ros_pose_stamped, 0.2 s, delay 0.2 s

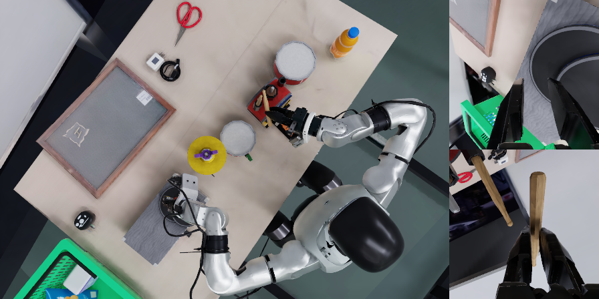R 323 -63 261, 86 43 -26, -30 86 41, 11. L 328 304 140, 45 30 -84, -69 -48 -54, 24. Camera 257 149 1194, 7 -6 -100, -66 -75 0
right_pose: {position: {x: 0.3226, y: -0.0627, z: 0.2612}, orientation: {x: -0.008, y: 0.794, z: 0.266, w: 0.547}}
right_gripper: {position: 0.0107}
left_pose: {position: {x: 0.3279, y: 0.3037, z: 0.1400}, orientation: {x: -0.850, y: 0.444, z: -0.134, w: 0.248}}
left_gripper: {position: 0.0242}

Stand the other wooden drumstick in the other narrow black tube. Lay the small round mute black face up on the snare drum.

right_pose: {position: {x: 0.3528, y: -0.1405, z: 0.2614}, orientation: {x: -0.073, y: 0.629, z: 0.210, w: 0.745}}
right_gripper: {position: 0.0000}
left_pose: {position: {x: 0.3287, y: 0.3070, z: 0.1434}, orientation: {x: -0.841, y: 0.428, z: -0.163, w: 0.287}}
left_gripper: {position: 0.0250}
